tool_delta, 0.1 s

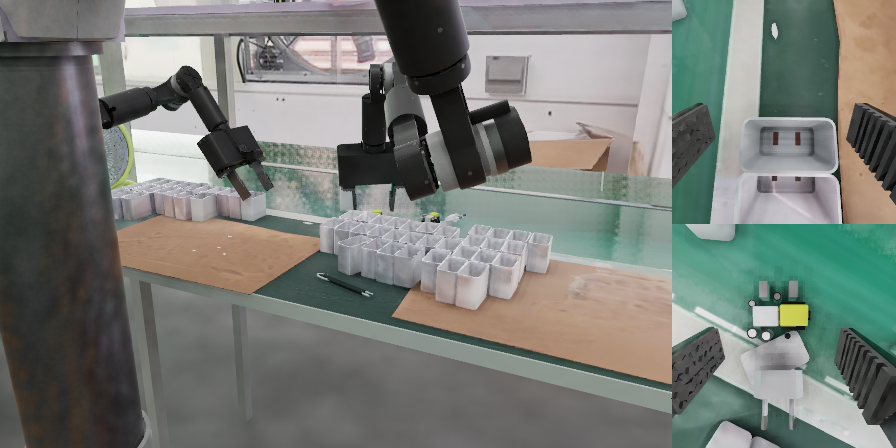R 80 325 1106, 3 94 34, 100 -5 3, 72. L -176 300 1147, 52 82 -26, -45 0 -89, 80. Camera 366, 0 32 95, 100 0 0

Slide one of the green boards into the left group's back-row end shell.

R501501516504493500499 L493500507500500501500
